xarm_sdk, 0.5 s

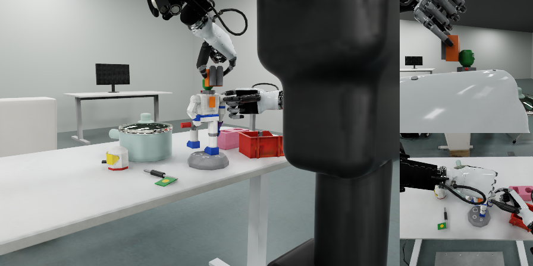R 380 -77 190, 21 92 33, 98 -22 1, 25, tips -67 134 179, -67 174 195, -65 125 142, -84 131 131, -103 137 119. L 361 -30 257, 37 -19 -91, -29 -95 9, 43, tips 38 107 195, 41 182 210, 46 124 155, 66 127 146, 87 134 139. Camera -271 556 254, 75 -64 -18, -65 -76 0
right.set_servo_cartesian([379.8, -77.4, 190.4, 1.1, -70.4, -103.8])
right.set_gripper_position(242)
right.move_thumb(-66.9, 133.7, 179.0)
right.move_index(-67.2, 174.2, 195.1)
right.move_middle(-65.3, 125.0, 142.5)
right.move_ring(-83.8, 131.0, 130.5)
right.move_little(-102.5, 137.3, 119.5)
left.set_servo_cartesian([361.3, -30.1, 257.0, 174.4, -23.8, -14.4])
left.set_gripper_position(393)
left.move_thumb(37.9, 107.0, 195.2)
left.move_index(40.6, 182.2, 209.6)
left.move_middle(45.5, 124.3, 154.6)
left.move_ring(66.3, 127.3, 145.7)
left.move_little(86.9, 134.1, 139.3)

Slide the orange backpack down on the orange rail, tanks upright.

right.set_servo_cartesian([379.9, -77.7, 190.4, 1.2, -70.4, -103.9])
right.set_gripper_position(0)
right.move_thumb(-67.0, 133.4, 179.2)
right.move_index(-67.3, 173.7, 195.1)
left.set_servo_cartesian([355.0, -25.6, 250.4, 174.6, -23.4, -14.7])
left.set_gripper_position(0)
left.move_thumb(37.8, 106.8, 195.2)
left.move_index(40.7, 181.5, 209.6)
